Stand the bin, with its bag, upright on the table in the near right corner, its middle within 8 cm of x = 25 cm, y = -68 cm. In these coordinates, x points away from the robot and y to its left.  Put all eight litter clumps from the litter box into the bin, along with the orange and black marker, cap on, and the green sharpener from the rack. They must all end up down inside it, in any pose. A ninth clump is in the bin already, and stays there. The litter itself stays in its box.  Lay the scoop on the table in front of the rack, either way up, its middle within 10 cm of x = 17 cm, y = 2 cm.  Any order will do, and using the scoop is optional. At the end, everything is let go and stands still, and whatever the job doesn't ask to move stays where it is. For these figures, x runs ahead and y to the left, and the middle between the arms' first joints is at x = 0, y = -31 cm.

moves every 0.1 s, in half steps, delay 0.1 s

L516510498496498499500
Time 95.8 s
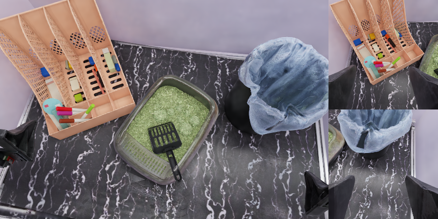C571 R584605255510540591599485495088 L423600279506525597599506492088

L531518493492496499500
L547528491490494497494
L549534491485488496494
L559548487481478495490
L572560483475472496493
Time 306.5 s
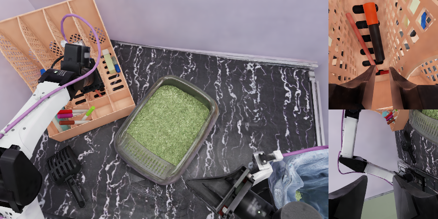C571 R516620250429533562523594476046 L439676336494584555594486531022

L496544499502500502500
L496544499
L498542498
L498536500
L498534500
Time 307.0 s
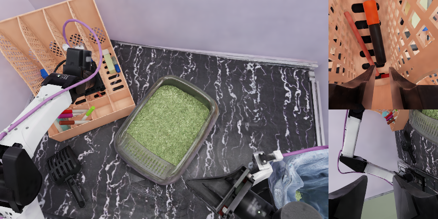C571 R516620250429533562523594476046 L439680335493583555594486531022

L500538498
L500538498
L502540498498502498500
L502538498
L502536498
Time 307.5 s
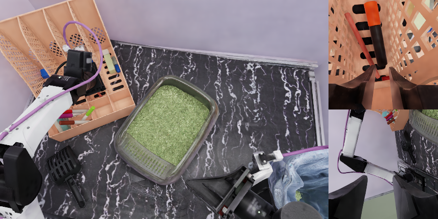C571 R516620250429533562523594476046 L438681336493583556594487532022

L502536498
L501536496
L504536497
L504536497
L504532497
L504528497
L502524498
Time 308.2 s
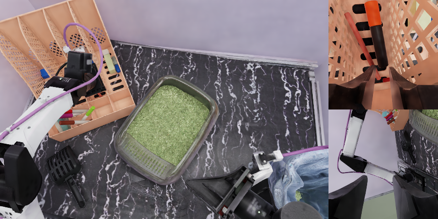C571 R516620250429533562523594476046 L438683336493582557594487532022

L503520495
L503512495
L504502497
hold
hold
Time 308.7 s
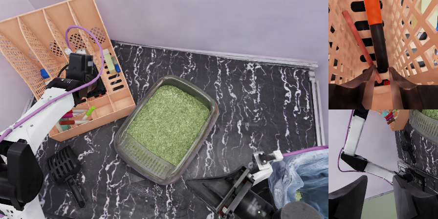C571 R516620250429533562523594476046 L438685335493583556594487531022

hold
L500500498498500500478
L500500498498500500478
L500500498498500500483
L498500498498500502483
L498500498498500502483
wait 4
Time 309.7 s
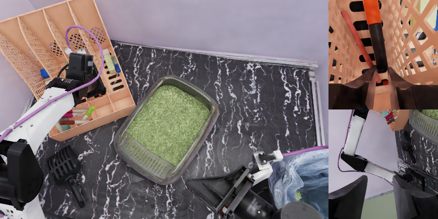C571 R516620250429533562523594476046 L438685336494583556594486531017

hold
hold
L500494498
L500488498
L501480496
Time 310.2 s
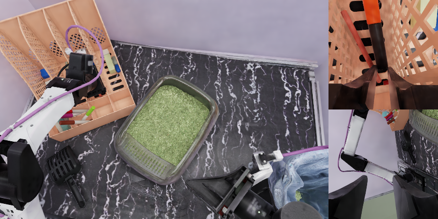C571 R516620250429533562523594476046 L438685335494583555594487531017

L502472498504500501490
L502466500
L502460502506500501490
L502460502506500501490
L502462502508500501490
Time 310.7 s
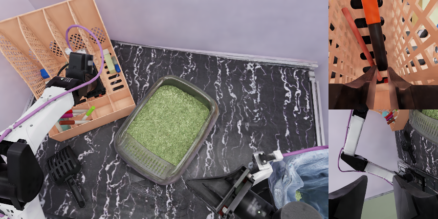C571 R516620250429533562523594476046 L438685334494584553594487531016

L503462504508500501490
L501462506508498501490
L501462506508498501490
L501462506510498501490
L501462506510500501490
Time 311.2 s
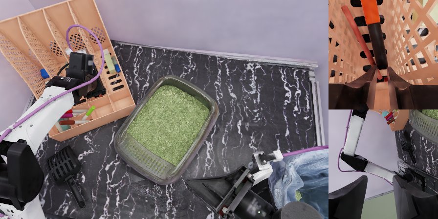C571 R516620250429533562523594476046 L438685334493585553594488531015

L501464508510500501490
L497470508508498501490
L497484505
L496500503
L498506502
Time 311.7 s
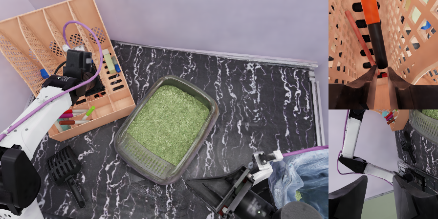C571 R516620250429533562523594476046 L439680335493582556594487531015

L500506502
L500506502
L500506502
L500506502
L500506502
L500506502
L500506502
L500506502
L503510495498500498490
L505514489495502497490
L508520485495502495490
L509526480493502493490
